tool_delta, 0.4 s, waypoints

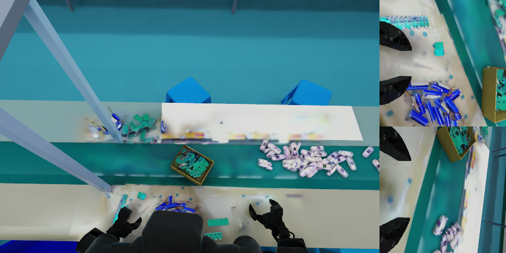R 389 1311 188, -18 65 74, 97 0 24, 105. L -289 1357 114, 25 86 45, 88 -1 -47, 52. Camera 1457, 1 90 44, 100 -1 0

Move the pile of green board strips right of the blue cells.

R500500500500500500500 L429394511516498474501
